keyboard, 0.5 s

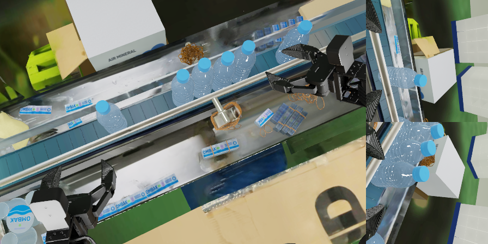R 236 761 376, -66 54 52, 61 -1 79, 76. L -228 714 112, -12 54 83, 99 -1 15, 90. Camera 989, 0 96 27, 100 0 0

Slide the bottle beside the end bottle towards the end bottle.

R> a11 s4 q1 L> d1 r8 s7 x1
